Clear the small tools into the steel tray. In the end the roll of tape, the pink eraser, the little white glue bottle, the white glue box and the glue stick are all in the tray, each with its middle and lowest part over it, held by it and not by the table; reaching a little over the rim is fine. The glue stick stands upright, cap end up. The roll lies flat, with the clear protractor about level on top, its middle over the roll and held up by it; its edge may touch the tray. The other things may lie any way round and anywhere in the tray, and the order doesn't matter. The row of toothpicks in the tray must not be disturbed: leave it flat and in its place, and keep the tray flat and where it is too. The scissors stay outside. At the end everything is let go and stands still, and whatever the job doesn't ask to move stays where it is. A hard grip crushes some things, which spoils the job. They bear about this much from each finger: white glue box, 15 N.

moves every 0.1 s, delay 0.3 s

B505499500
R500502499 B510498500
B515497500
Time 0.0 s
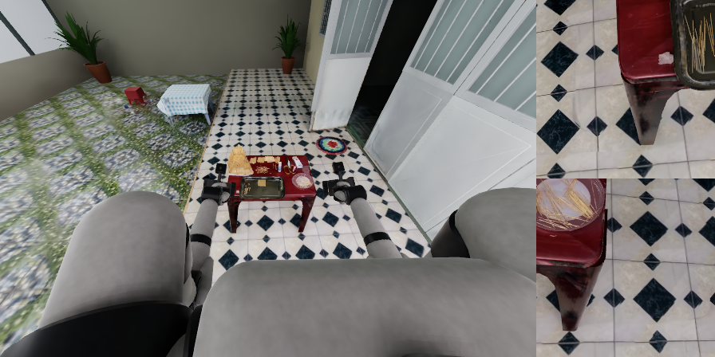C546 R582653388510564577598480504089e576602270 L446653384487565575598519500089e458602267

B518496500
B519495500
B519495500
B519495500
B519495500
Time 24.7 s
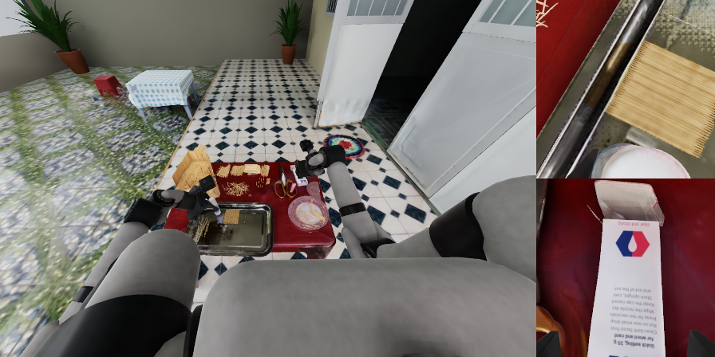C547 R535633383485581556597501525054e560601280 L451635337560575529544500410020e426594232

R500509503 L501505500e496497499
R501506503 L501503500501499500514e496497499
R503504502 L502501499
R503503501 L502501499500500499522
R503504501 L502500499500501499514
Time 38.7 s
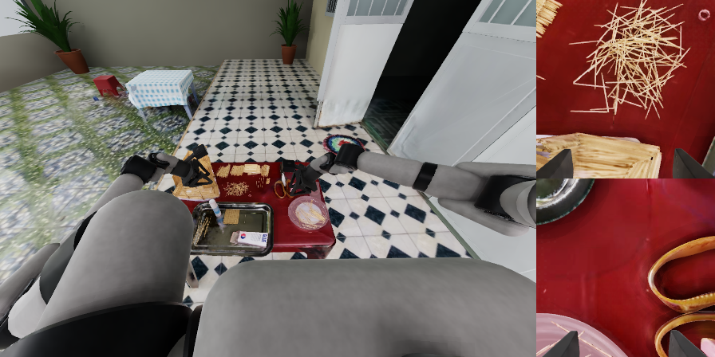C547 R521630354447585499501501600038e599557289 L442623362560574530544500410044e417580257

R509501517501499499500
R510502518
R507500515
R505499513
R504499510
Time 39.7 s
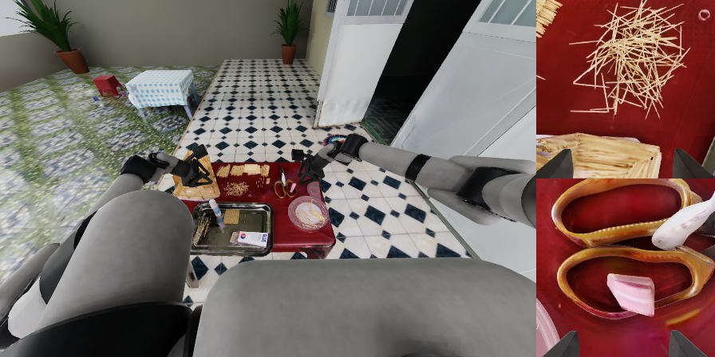C547 R530631368449586500501500600038e595558293 L442623362560574530544500410044e417580257

R500503502
R501501502
R502500503
R502500503
R502500503
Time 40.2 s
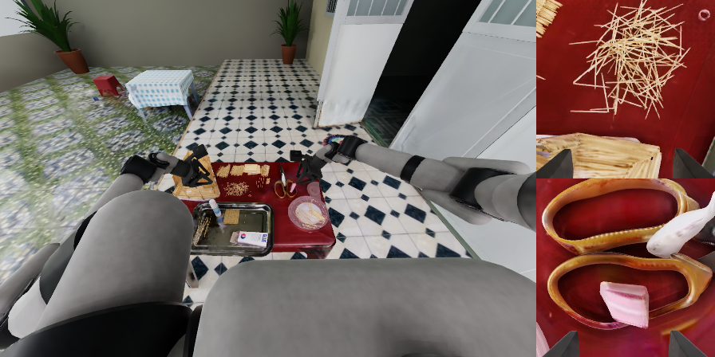C547 R529632369449586500501500600038e593559294 L442623362560574530544500410044e417580257

R502501502
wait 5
R497506500500502500500
R494512499500505500500
R492517498499505500500
R491515497
R491512498500502500500
R493510499
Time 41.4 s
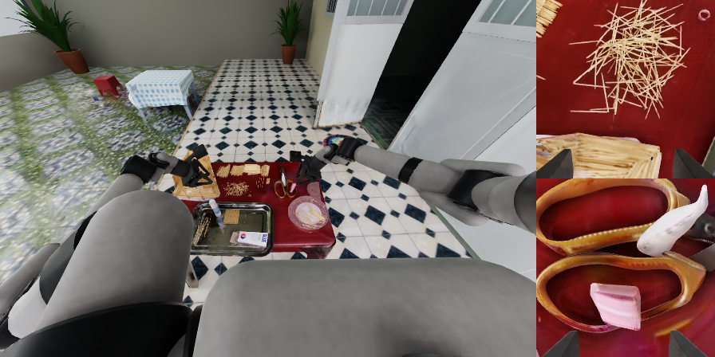C547 R528635370449586503505499600038e593560294 L442623362560574530544500410044e417580257

R496507498
R496507498
R497508499
R495510499
R494509499
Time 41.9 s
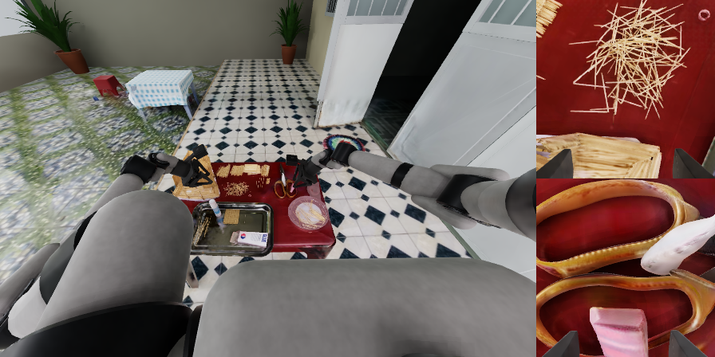C547 R525638370449586504507499600038e591563294 L442623362560574530544500410044e417580257

R495506499
R497503499500500500491
R498501499500500500491
R499502499500500500489
R499502499500500500495
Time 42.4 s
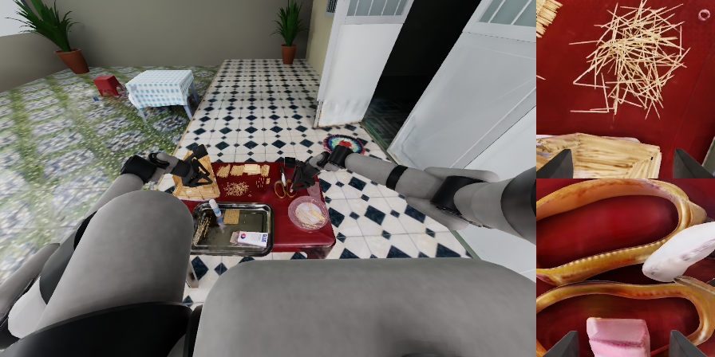C547 R524641370449586504508500600037e589565295 L442623362560574530544500410044e417580257

R499501499500500500490
R499501499500500500492
R499501499500500500493
R499501499500500500493
R499501499500500500493
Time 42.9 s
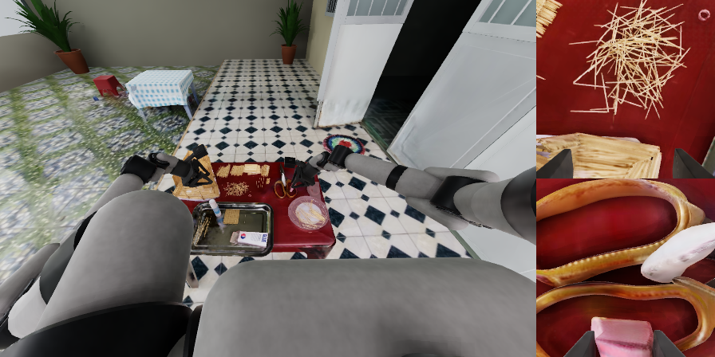C547 R524641370449586504508500600024e589565295 L442623362560574530544500410044e417580257

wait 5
R499495499500499500505
R499488499
R497475497
R495464498
R484469492
R476483482
R473493477
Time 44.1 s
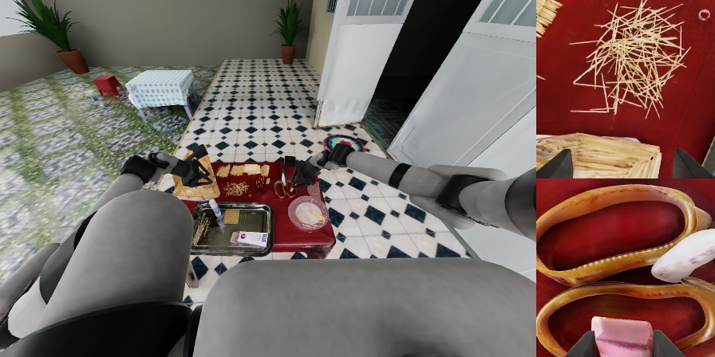C547 R524637368449586504508500600024e591563294 L442623362560574530544500410044e417580257

R473497476
R472497479
R468499475500498500500
R477500482
R476497483
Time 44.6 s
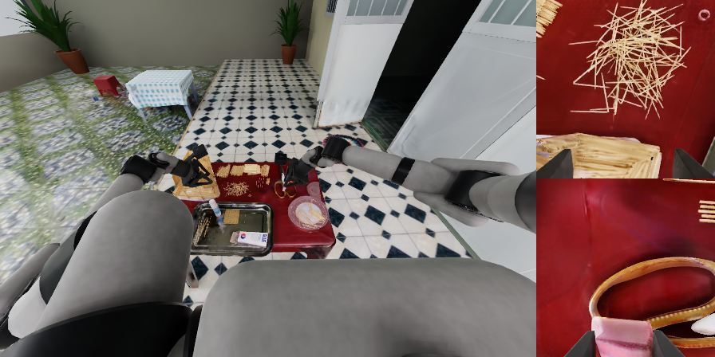C547 R514630360450587505508499600024e592560294 L442623362560574530544500410044e417580257

R475498481
R467498474
R474499479499498502500
R476498482
R475499481
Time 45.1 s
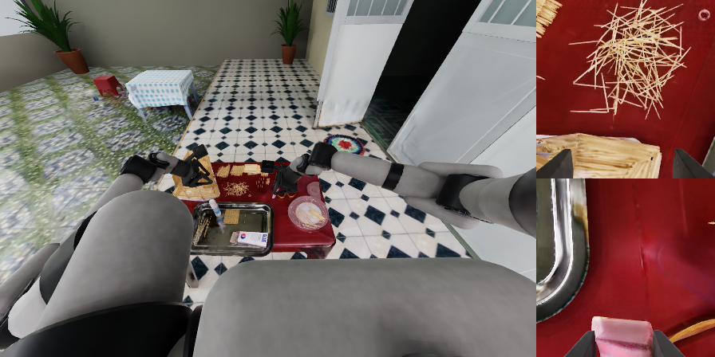C547 R504630352451587505507499600024e590562295 L442623362560574530544500410044e417580257

R466498474
R473497479499497502500
R476497482
R475498480
R466498473
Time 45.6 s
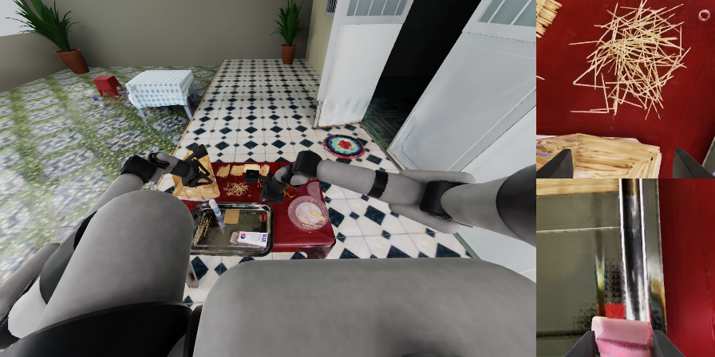C547 R492631342451587504506499600024e585567295 L442623362560574530544500410044e417580257

R473497479
R476497482
R475498480
R467498472499498501500
R475497479499497502500
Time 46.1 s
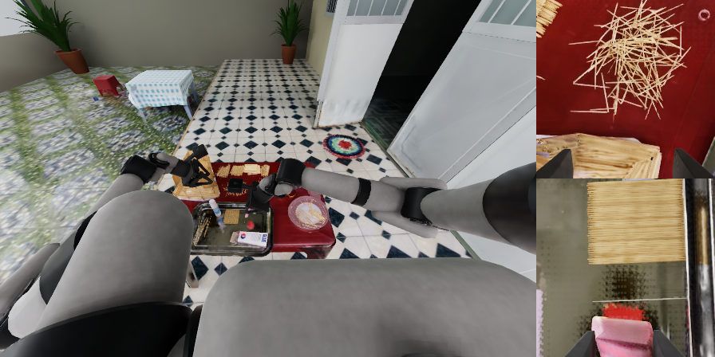C547 R479631332450587503505500600024e577573296 L442623362560574530544500410044e417580257

R477497483
R475500482
R468500474
R480501484
R487506491
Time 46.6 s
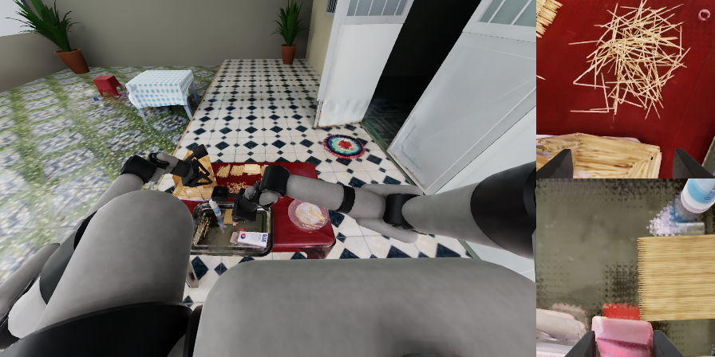C547 R470631324450586502504499600024e571578296 L442623362560574530544500410044e417580257

R489512493
R488513489
R492511493
R498511500
R500512502
